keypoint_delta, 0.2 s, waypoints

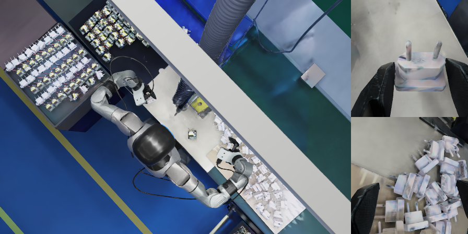R 239 1395 -13, -32 76 57, 41 -43 81, 71. L -115 1456 206, 51 71 -48, -86 38 -34, 43. Camera 1514, 0 100 8, 100 0 0

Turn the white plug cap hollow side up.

R491500517508507480472509484 L507491511495513523480519504
